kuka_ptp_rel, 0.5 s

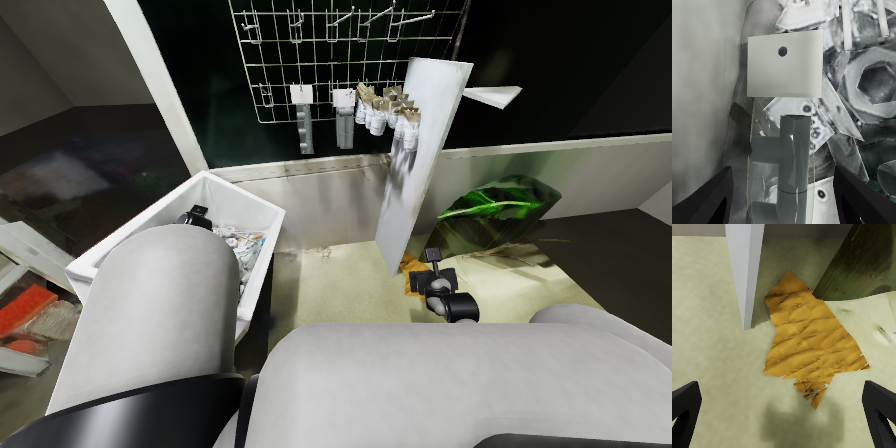R joints 41 18 4 -140 -6 49 -1, 419 -249 313, 73 -14 -66, -1 -98 20, 89. L joints -4 24 23 -89 -35 56 -39, 512 563 365, 40 41 -82, 4 -90 -43, 53. Torso joints 196. Base. Camera 63 61 918, 70 0 -71, 0 -100 0

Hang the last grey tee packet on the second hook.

R: GRIP(89.3)
L: PTP_REL {A1 -5.62, A2 -1.96, A3 0.59, A4 13.26, A5 1.38, A6 -7.40, A7 4.56}
L: GRIP(54.3)
